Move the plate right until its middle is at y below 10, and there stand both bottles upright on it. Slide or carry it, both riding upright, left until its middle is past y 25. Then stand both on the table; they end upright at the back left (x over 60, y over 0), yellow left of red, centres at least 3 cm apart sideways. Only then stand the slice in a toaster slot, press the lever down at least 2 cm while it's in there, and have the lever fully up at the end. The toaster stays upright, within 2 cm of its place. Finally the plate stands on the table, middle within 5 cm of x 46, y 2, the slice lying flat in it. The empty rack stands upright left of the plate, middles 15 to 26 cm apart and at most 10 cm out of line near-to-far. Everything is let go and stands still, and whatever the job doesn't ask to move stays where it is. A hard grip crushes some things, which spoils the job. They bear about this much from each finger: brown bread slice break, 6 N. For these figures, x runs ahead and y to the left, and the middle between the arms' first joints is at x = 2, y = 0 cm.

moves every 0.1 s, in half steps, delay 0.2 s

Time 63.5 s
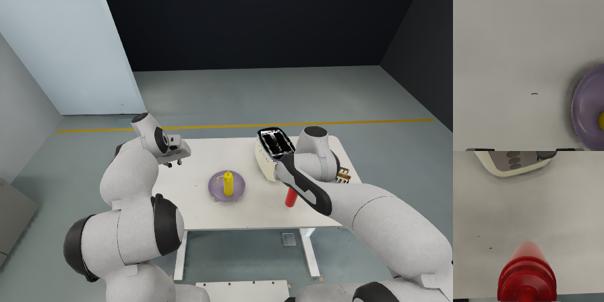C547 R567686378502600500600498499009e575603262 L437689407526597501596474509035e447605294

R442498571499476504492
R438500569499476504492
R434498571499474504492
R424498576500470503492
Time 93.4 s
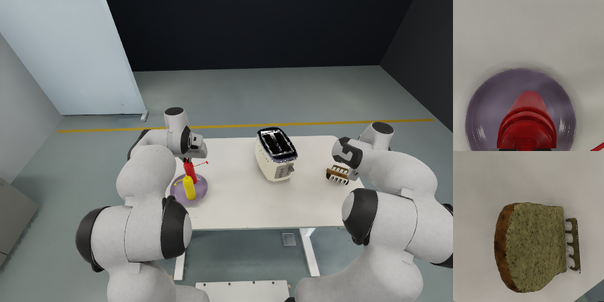C547 R642699406508599515550483585078e587607299 L449688412500600501600500492009e451605295

L498480486
L497480488
L497482490
L497484493
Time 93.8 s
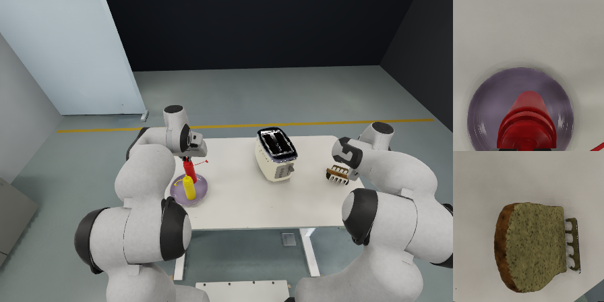C547 R642699406508599515550483585078e587607299 L450686411500600500600500492009e451605294

L498492496
hold
hold
hold
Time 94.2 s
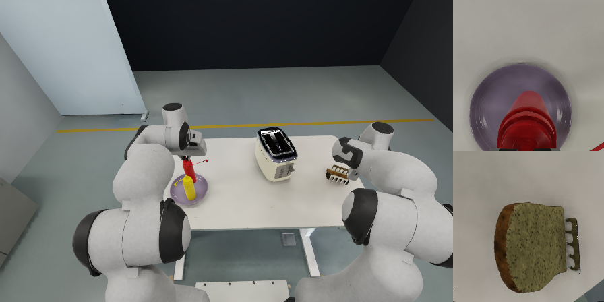C547 R642699406508599515550483585078e587607299 L449684410501600499600499492009e451605293

hold
hold
hold
hold
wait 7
